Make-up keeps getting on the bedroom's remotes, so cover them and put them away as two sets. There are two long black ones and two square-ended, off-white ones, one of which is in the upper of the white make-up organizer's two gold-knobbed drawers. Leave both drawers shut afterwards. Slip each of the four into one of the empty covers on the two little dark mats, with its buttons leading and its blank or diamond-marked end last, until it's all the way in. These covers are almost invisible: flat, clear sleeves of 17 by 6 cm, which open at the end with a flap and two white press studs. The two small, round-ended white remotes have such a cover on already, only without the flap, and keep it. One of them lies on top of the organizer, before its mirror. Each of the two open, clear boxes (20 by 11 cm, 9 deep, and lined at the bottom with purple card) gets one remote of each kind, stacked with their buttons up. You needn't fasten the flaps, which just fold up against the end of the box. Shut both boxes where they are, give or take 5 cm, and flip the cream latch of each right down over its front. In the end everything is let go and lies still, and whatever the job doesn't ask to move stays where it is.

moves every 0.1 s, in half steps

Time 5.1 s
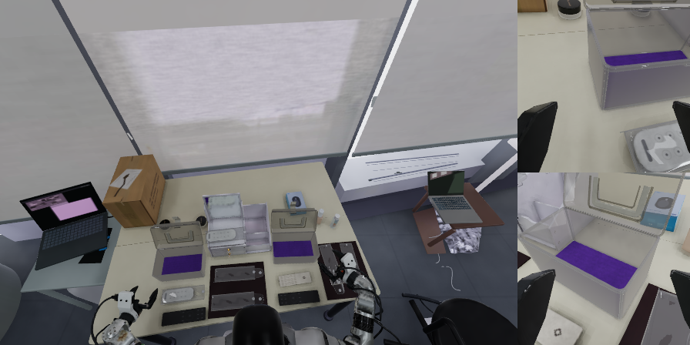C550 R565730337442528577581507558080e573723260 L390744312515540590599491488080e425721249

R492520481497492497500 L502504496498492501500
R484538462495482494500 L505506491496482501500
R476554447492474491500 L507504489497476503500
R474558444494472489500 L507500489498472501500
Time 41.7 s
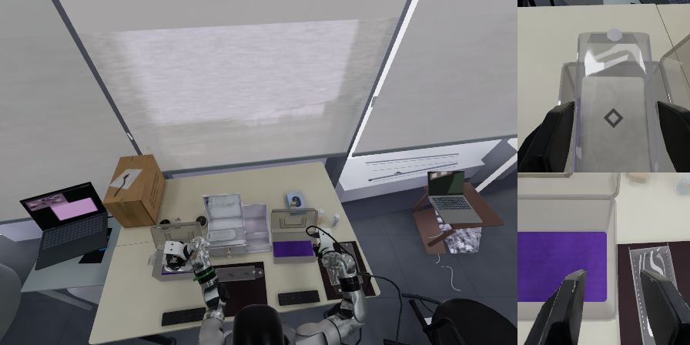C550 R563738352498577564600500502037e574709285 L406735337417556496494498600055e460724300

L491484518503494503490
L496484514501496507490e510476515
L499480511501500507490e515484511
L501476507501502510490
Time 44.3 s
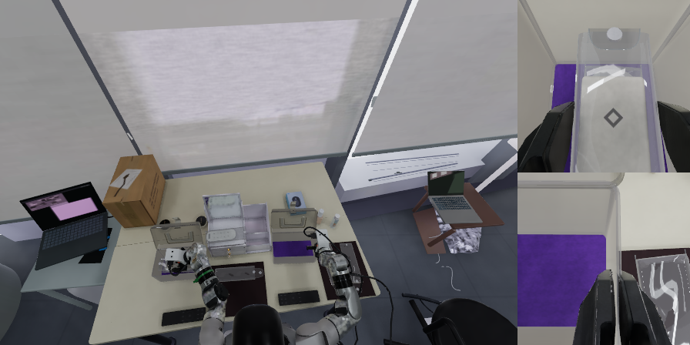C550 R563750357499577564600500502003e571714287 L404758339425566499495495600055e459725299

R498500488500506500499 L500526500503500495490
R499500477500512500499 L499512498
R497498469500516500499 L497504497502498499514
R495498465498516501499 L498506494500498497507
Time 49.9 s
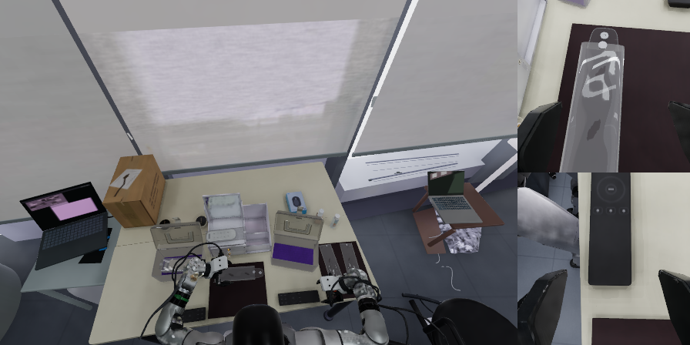C550 R557752308438579494491500600063e580702268 L471749326574566510515498401074e426719278

L508502509504508502500
Re499482508 L506500511503506500500
Re499482508 L505498512504506502500
L505496512504504499500
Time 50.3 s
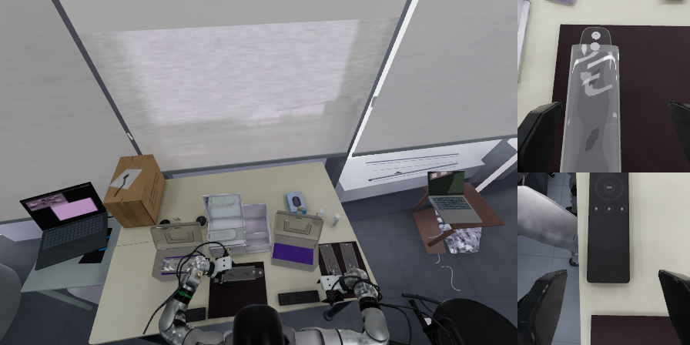C550 R558752309439579495491500600063e580700268 L474751326573568504508498400074e428719280

L506496513504504499500
L502494512
L497490513e498490504
L495486512505496496500e494488499
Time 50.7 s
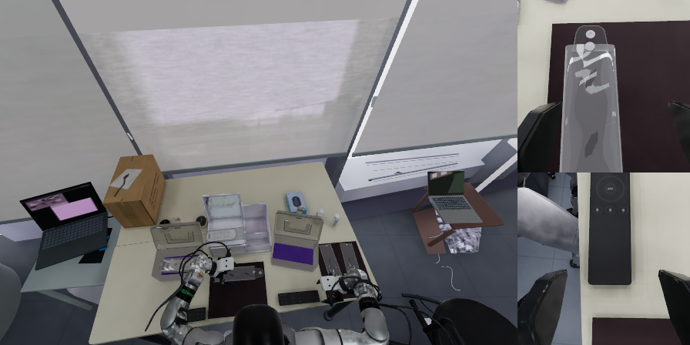C550 R558752308438579495492500600063e580700268 L475753326572570501504498400074e429719282

L496484511503496495500
L497484513505494493500
L494484515506494495500
L495486512505494496500
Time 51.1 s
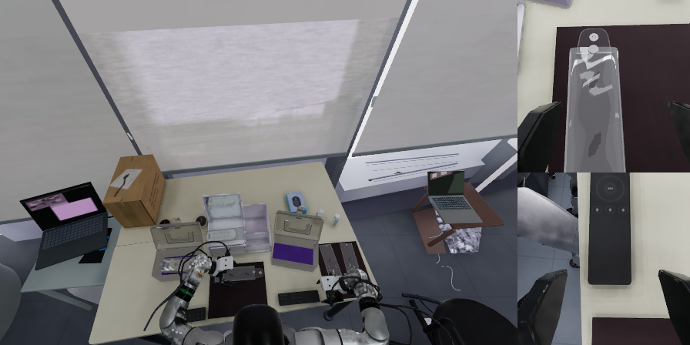C550 R558752308438579495492500600063e580700269 L475751327573568503505499400074e429719282

L497492505
L498496501
hold
hold
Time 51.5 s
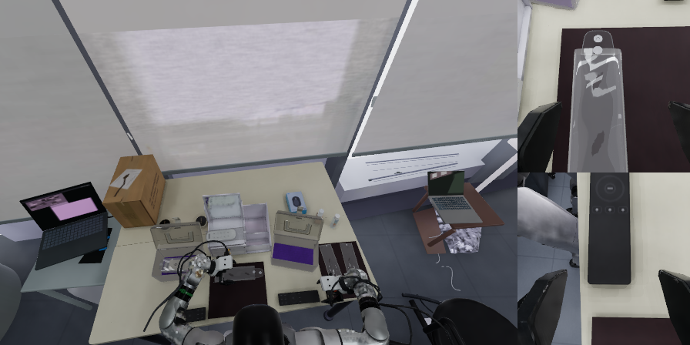C550 R558752308438579495492500600063e580700269 L474751327573568504506500400074e429719282

hold
R484520500 L516520510
R472538497 L528536518
R472538495 L525536518
R478538492 L514536514
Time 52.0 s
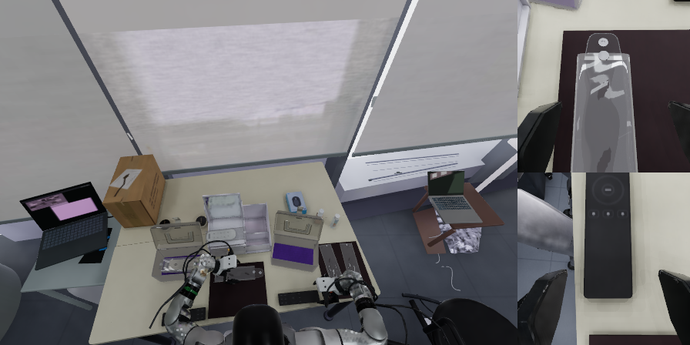C550 R554757309438579496493499600063e580703269 L478755329574567504507499400074e431721284

R483534496 L510534509
R485536494 L513534510
R488530495 L509530508501500502500
R492524496 L507524505
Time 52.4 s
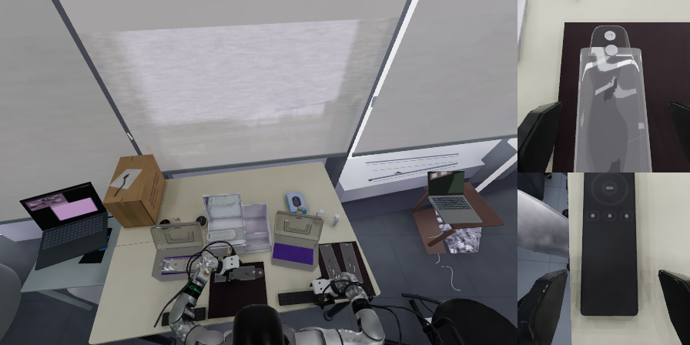C550 R552762308438578495492499600063e579706269 L480760331574567505507499400074e434724285

R495520497 L505520503
R497520497 L504520499
R497520497 L503522497
R497520497 L502522499
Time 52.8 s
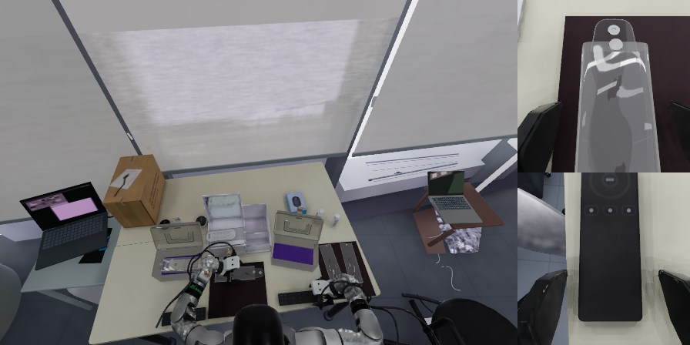C550 R552765308439579496493500600063e579708269 L480763332574567505508499400074e435725285

R497518497 L503520497
R497514497500500500492 L503514497501502502492
R497508497500500500492 L503508497501502502492
R497504497500498500495 L503506497501502502495
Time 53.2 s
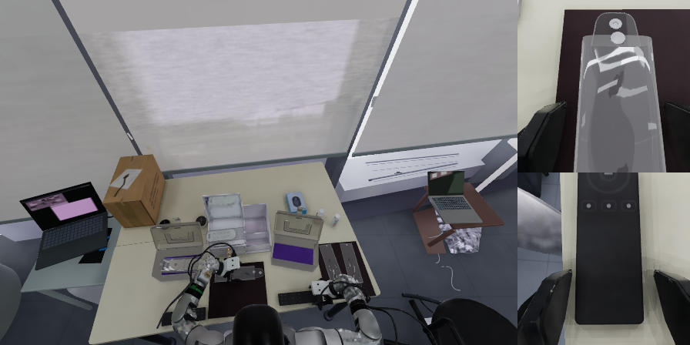C550 R552766309439579496493499600057e579709270 L480765332574567506508500400067e435725285

R498504494 L503504497
R498504494 L503504497
R496504495 L503502497
R499504496498500501472 L502502499500502500472
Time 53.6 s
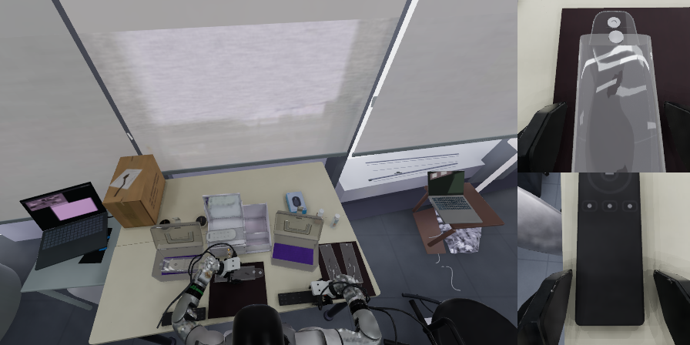C550 R551766308439579496492499600051e579709270 L481765331573568505507500400061e435725285

R499502496498500501472 L502500499500500500472
R500502497498500501484 L500500500500500500483
R500502497497500500484 L500500500498500501484
R499502498499500498484 L500500500498500501484
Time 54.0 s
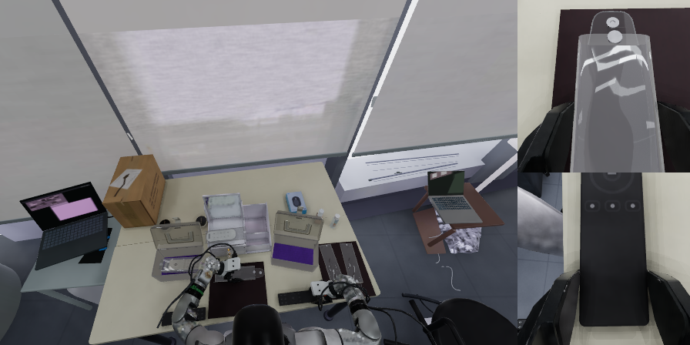C550 R551766308438579496492499600045e579710269 L481765331573568505507500400055e435726285

R499500498
hold
hold
hold
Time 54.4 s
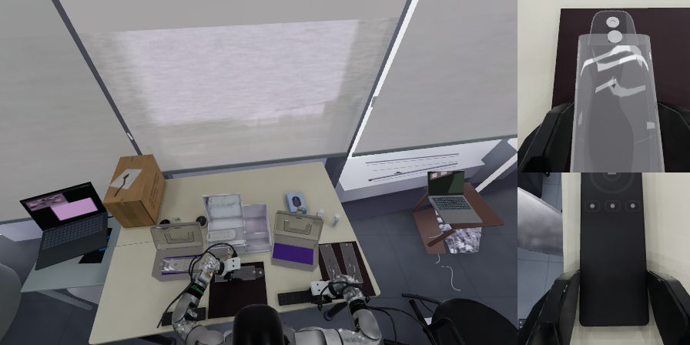C550 R551766308439579496492499600045e579709269 L481765331573568505507500400055e435725285

R498472501 L499492496
R497442503 L498482491
R492430506 L498480491
R464442532506502501490 L496480477
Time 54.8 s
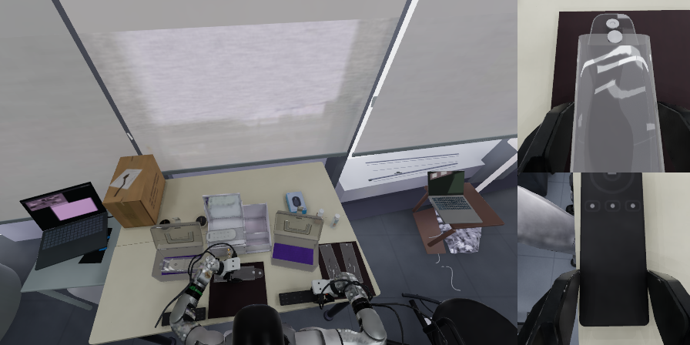C550 R551759308441580494492502600045e580703269 L480763330572569505507500400055e434724284

R443460547506504498490 L495482463
R448474543506504498490 L495482465
R445490530503504495490 L499484467
R436500530503502495490 L495490463502498496490
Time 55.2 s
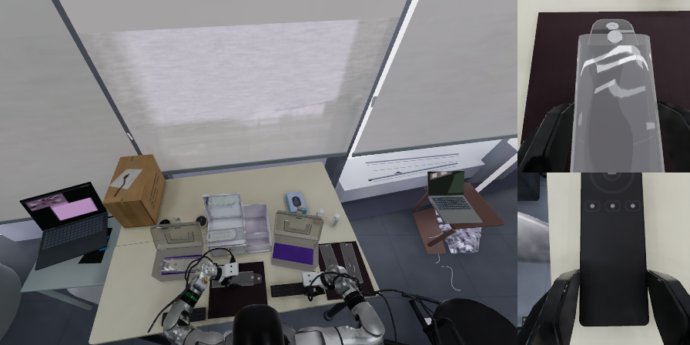C550 R542756314442582497494500600045e579703273 L479762323572569504507499400055e430723279

R438502528505500493490 L493494464
R466502515 L495494460
R491500508 L494498455
R496494508 L493512454
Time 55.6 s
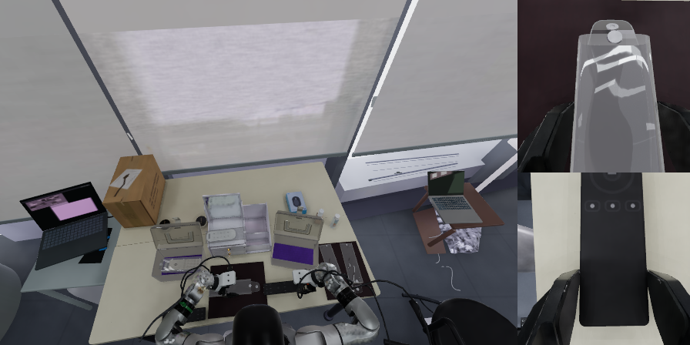C550 R536757316445583496494501600045e578706276 L477763315572569505508498400055e426722272

R496492511 L496522461
R476492509505498503490 L499516480
R460492508505498503490 L496508493
R464494504
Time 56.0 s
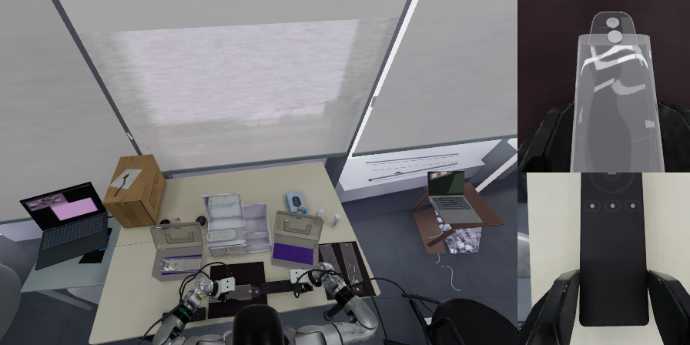C550 R532757316444583497494499600045e577707277 L477765312573568505507499400055e425723269

R470500502
R470502502
R467502501
R478500502
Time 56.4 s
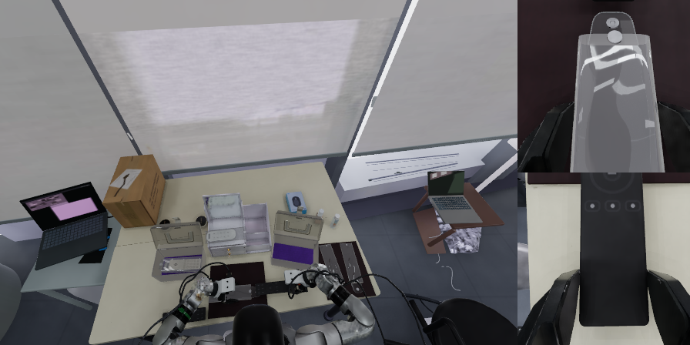C550 R528757316444583497494500600045e576709279 L477765312573568505507500400055e425723268

R487504503
R491508505
R491512505
R494512505
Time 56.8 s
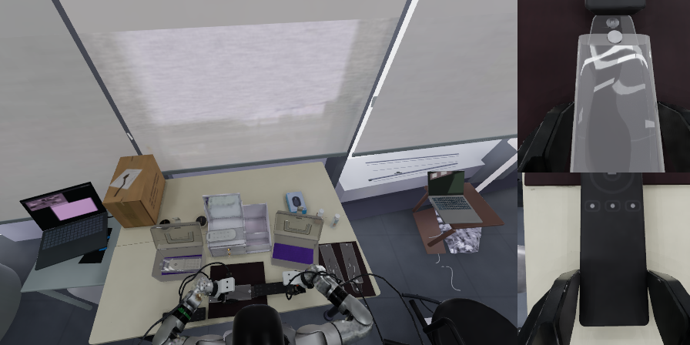C550 R526760316444583497494500600045e576710279 L476765312573568506508500400055e425723268

R495512507
R497512505
R497506505
R498502504
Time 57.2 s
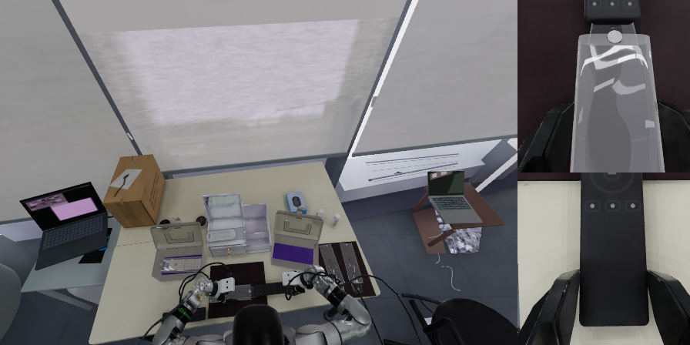C550 R526762316444583497494499600045e575712280 L476765312573568506508500400055e425723268

R497498503
R495496504
R495496504
R497496503
R497496503
R498498504
R498498504
R498498504
hold
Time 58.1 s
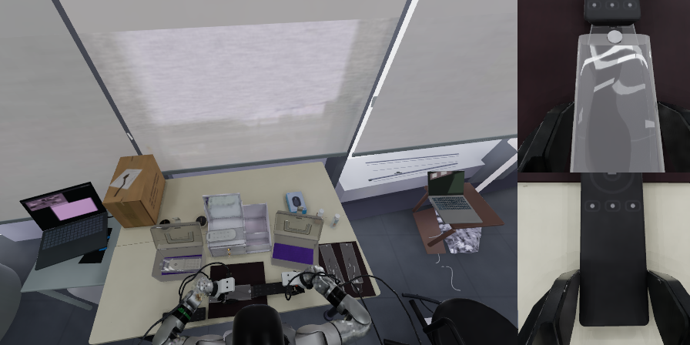C550 R526762316444583497493499600045e575712280 L476765312573568506508500400055e425722268

hold
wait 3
R500504497
R498510494
R492514494
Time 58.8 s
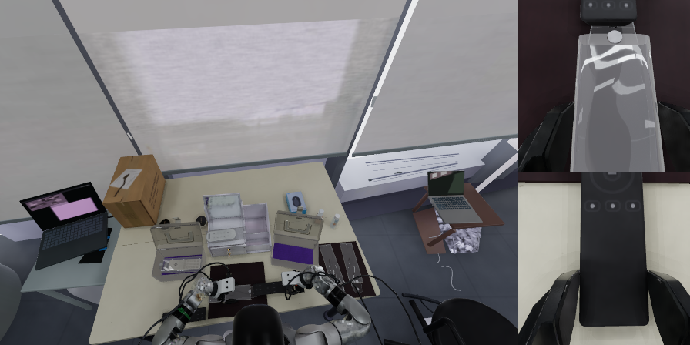C550 R525762317444583499494497600045e575712280 L476765312573568506508500400055e425722268

R487516490
R483512488
R478508489
R472504492
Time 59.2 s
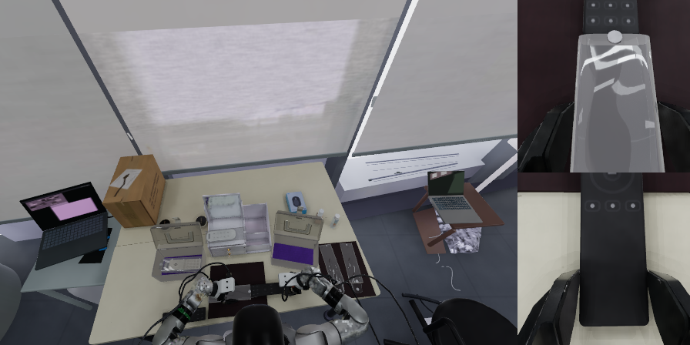C550 R522763316443582498494498600045e574714281 L476765312573568506508500400055e425722268

R467504491
R458506490498500504490
R451510491498500507490
R443510490498500507490
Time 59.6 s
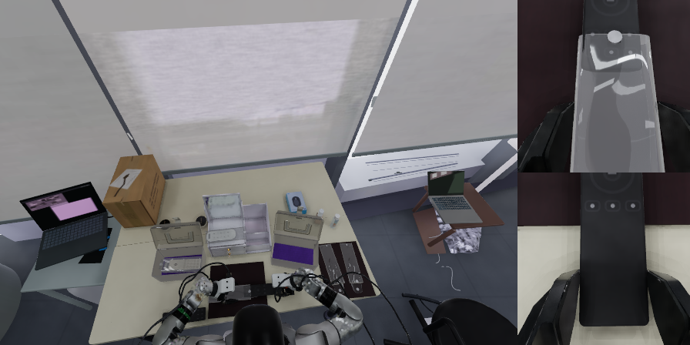C550 R514764315441581498494498600045e571718283 L476765312573568506508500400055e425722268

R437508490498500504490
R439506489
R447506489
R458506490500498500490
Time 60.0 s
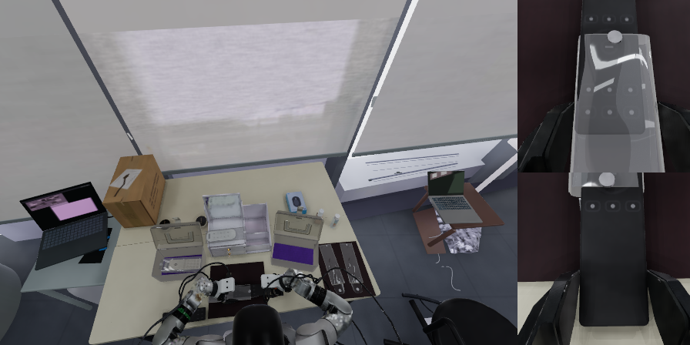C550 R504764315439579498495498600045e565722287 L476765312573568506508500400055e425722268

R475506489
R481504493
R479502494
R478502492
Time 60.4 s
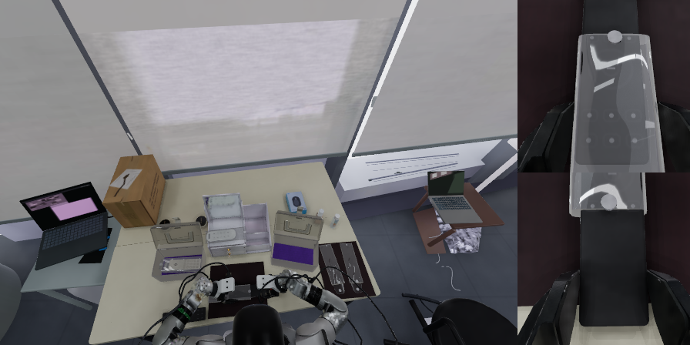C550 R500765314439579498495498600045e563724289 L476765312573568506508500400055e425722268

R481504493
R482504494
R482504494
R484504493
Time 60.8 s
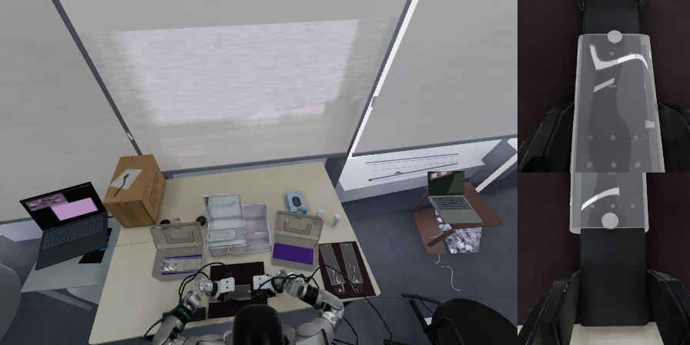C550 R496765314439579498494498600045e560725290 L476765312573568506508500400055e425722268

R489504493
R495504494499500498517
R499502496499500498517
R499502496500498500513
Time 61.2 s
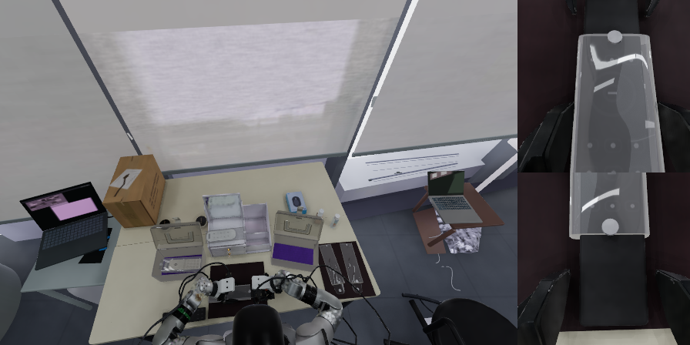C550 R496765314439579498495498600060e560725291 L476765312573568506508500400055e425722268

R498502494
R498502494
R499502496
hold
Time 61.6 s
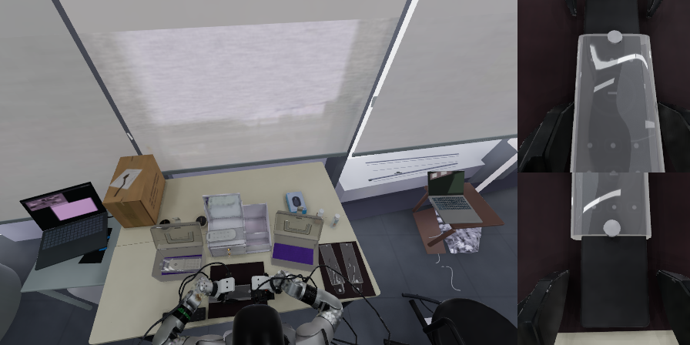C550 R496765314439579498494498600060e560725291 L476765312573568506508500400055e425722268

hold
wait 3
R521480501 L494472499499496498490
R543460501 L489444499499494496490
R560452497499492493500 L480422504501484492490
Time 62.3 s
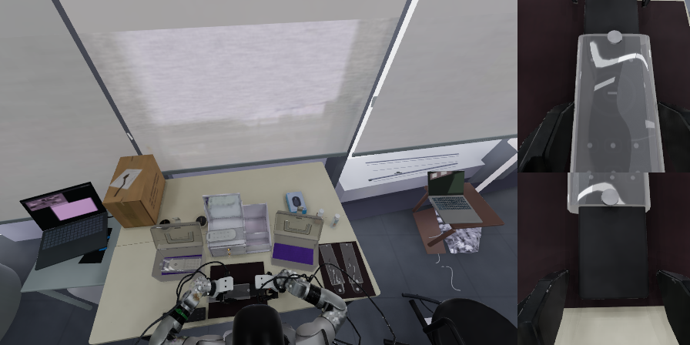C550 R501762314440580499494497600060e563722290 L475760311574567507510499401055e424719267

R561456486498482488500 L477416506503476487490
R557464484498478486500 L478422508503474487490
R555474478502472483500 L477424514508470485490
R555482475502468480500 L474424516509464482490
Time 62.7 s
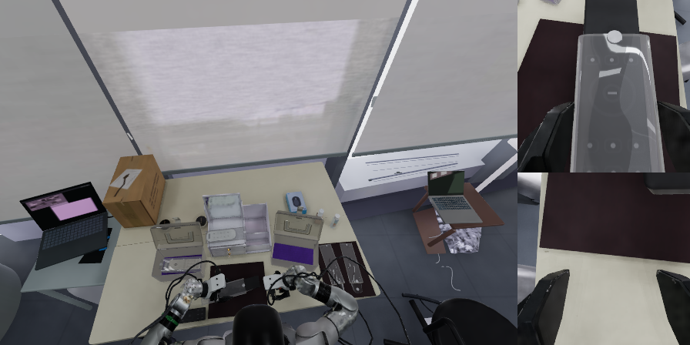C550 R511756311449586491480498598060e569714289 L471748311576562519526497404055e420712261

R557492471506464476500 L470428520510460481490
R554498474508462475500 L472426526517460480490
R552502475510462474505 L472432526519460482490
R553504476510462474505 L471436524520458483490
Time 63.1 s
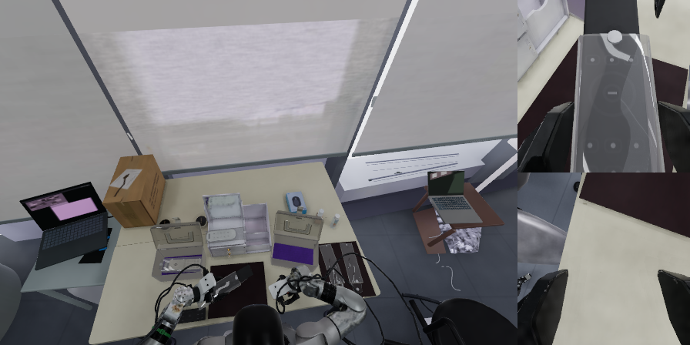C550 R520755306465593486458498591063e573707287 L466739313576551541549498413055e420708251

R559506480512462474500 L468442521520458486490
R561506483514462476500 L466450518518458487490
R566506489515462477500 L466456518517458489490
R570508491516462479500 L466460518515458490490
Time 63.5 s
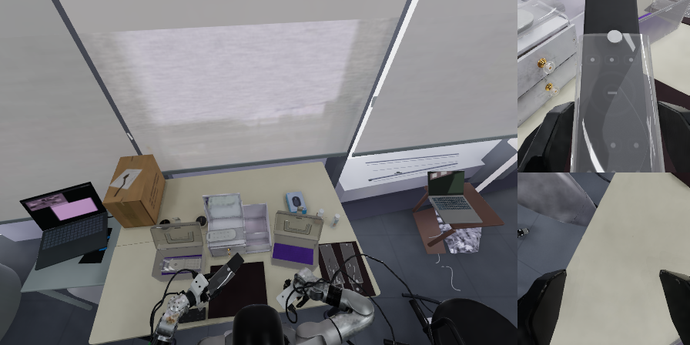C550 R531756304482598488438498579065e576700283 L461731316567539564569500428055e423712243

R577508496517462480500 L464466517514458491490
R581508500519462482500 L463470515512458493490
R584508511520464483505 L466476515511458494490
R587508516518466485505 L467480514509460495490
